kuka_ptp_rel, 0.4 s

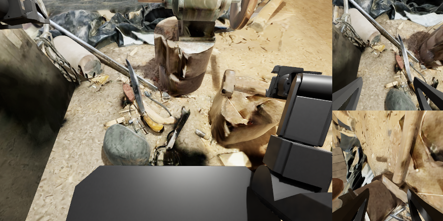R joints -19 9 -16 -104 -74 -78 22, 586 -370 341, 70 -15 -70, -69 12 -72, 59. L joints 47 -56 -34 96 63 32 -70, 644 405 522, 63 0 -77, 12 -99 10, 80. Torso joints 328. Base. Camera 217 24 760, 50 0 -87, 0 -100 1

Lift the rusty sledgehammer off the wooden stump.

R: PTP_REL {A1 -6.72, A2 -4.26, A3 -2.16, A4 10.84, A5 2.55, A6 -1.32, A7 -5.87}
R: GRIP(59.3)
L: PTP_REL {A1 -7.07, A2 4.53, A3 2.27, A4 4.74, A5 5.19, A6 -9.41, A7 10.87}
L: GRIP(79.8)
SET_base({forward 0.0, left 0.0, turn_left -0.05})
